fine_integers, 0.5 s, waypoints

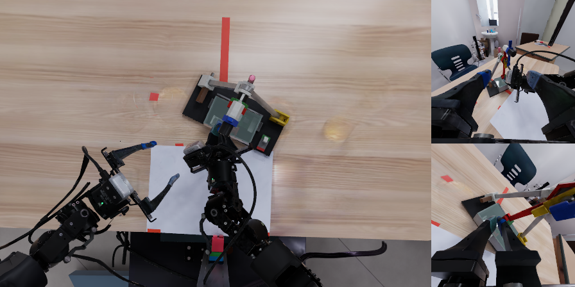R 339 18 102, 91 10 -41, 34 -75 57, 0. L 252 119 263, 62 -79 -5, -79 -62 -2, 69. Camera 222 20 1209, 7 0 -100, 4 -100 0
33872,1845,10198,22276,9184,14921,0,25200,11869,26254,17277,-8576,16513,6887

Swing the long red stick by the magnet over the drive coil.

34196,2676,9326,22254,9438,14641,0,25196,11868,26247,17279,-8578,16508,6991
